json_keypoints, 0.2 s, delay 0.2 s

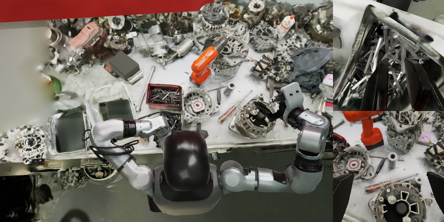R 246 -274 285, 72 33 -61, 40 -92 -3, 82. L 173 60 53, -7 -11 -99, -30 95 -8, 18. Camera 1 59 958, 30 -1 -95, -3 -100 0
{"right": {"points": [159.4, -313.9, 358.4, 225.5, -227.3, 286.9, 265.9, -320.6, 283.5]}, "left": {"points": [181.1, 73.0, 171.9, 167.1, 78.2, 51.3, 178.6, 42.0, 54.4]}}

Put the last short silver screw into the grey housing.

{"right": {"points": [159.4, -313.7, 358.5, 225.4, -227.0, 286.9, 265.9, -320.4, 283.5]}, "left": {"points": [179.6, 71.1, 155.2, 165.9, 76.3, 34.7, 176.8, 41.7, 37.5]}}
